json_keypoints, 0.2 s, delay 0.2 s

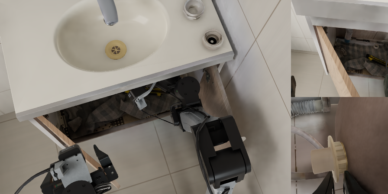R 453 4 345, 66 72 21, -14 -16 98, 14. L 189 176 459, 83 17 -53, 21 -98 2, 98. Camera 43 52 1245, 31 -7 -95, -22 -98 0
{"right": {"points": [373.6, -82.6, 319.7, 455.2, 6.6, 328.3, 450.6, 1.3, 361.2]}, "left": {"points": [88.9, 155.0, 522.2, 201.2, 117.9, 459.7, 175.9, 233.4, 457.5]}}

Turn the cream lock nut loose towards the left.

{"right": {"points": [374.4, -78.1, 318.7, 455.9, 11.2, 326.8, 451.5, 6.0, 359.5]}, "left": {"points": [89.2, 155.0, 522.1, 201.5, 117.8, 459.6, 176.2, 233.2, 457.4]}}
